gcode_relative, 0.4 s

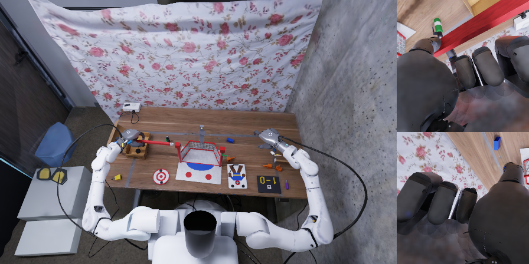R 519 -346 322, 40 13 -91, -86 -28 -42, 64, tips -47 -125 238, -48 -203 238, -13 -139 139, 5 -144 129, 24 -149 124. L 546 376 237, 16 -26 -95, 99 9 14, 9, tips -50 158 220, -51 176 222, -25 148 130, -6 152 122, 13 163 111. Camera -184 -19 1426, 56 3 -82, 3 -100 -1

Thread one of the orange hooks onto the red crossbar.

T1 G91 G1 X0.0 Y0.0 Z0.0 A0.0 B0.0 C0.0 S63.6
T2 G91 G1 X-1.4 Y-10.4 Z-0.2 A0.0 B0.8 C-0.4 S0.0
